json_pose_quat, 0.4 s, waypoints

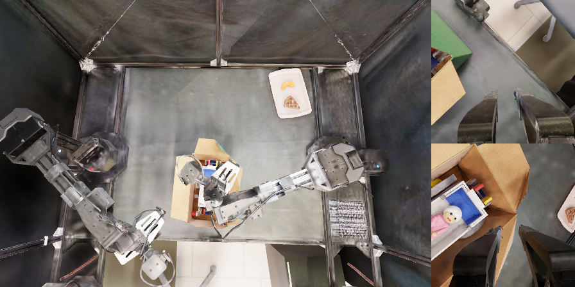R -64 -13 229, 53 -2 -85, 71 -54 45, 17. L -268 182 219, -19 -20 -96, -73 69 0, 18. Camera -144 -1 987, 21 1 -98, 2 -100 -1
{"right": {"position": [-0.064, -0.013, 0.229], "rotation": [0.138, 0.845, 0.459, 0.237], "gripper": 0.017}, "left": {"position": [-0.268, 0.182, 0.219], "rotation": [0.126, 0.392, -0.910, 0.054], "gripper": 0.018}}

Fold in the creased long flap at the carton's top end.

{"right": {"position": [-0.121, -0.054, 0.257], "rotation": [0.047, 0.719, 0.631, 0.286], "gripper": 0.018}}
